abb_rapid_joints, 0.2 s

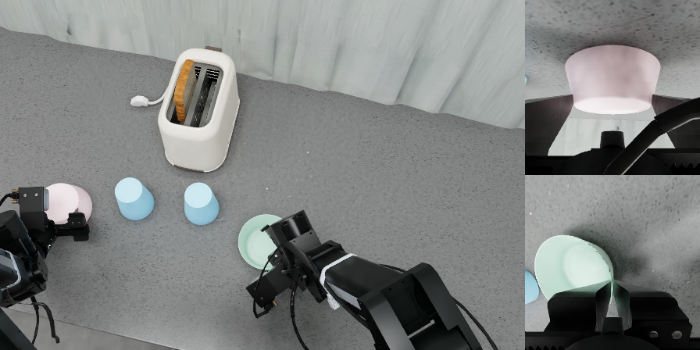R joints 33 113 52 -9 -2 -101, 308 -45 41, 23 21 -95, -68 -66 -32, 3. L joints 33 118 35 41 19 15, 363 427 46, 74 11 -66, -16 99 0, 83. Camera 64 -4 991, 41 2 -91, 9 -100 2
T_ROB_R: MoveAbsJ [33.0,112.7,52.2,-9.3,-1.8,-101.1], vmax, fine, tool0;
T_ROB_R: g_MoveTo 3.0;
T_ROB_L: MoveAbsJ [32.7,118.1,34.8,41.1,18.6,15.1], vmax, fine, tool0;
T_ROB_L: g_MoveTo 82.7;

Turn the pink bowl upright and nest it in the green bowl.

T_ROB_R: MoveAbsJ [33.0,113.0,52.5,-9.8,-1.8,-101.1], vmax, fine, tool0;
T_ROB_R: g_MoveTo 24.0;
T_ROB_L: MoveAbsJ [32.4,118.8,34.9,41.9,17.4,14.5], vmax, fine, tool0;
T_ROB_L: g_MoveTo 73.0;
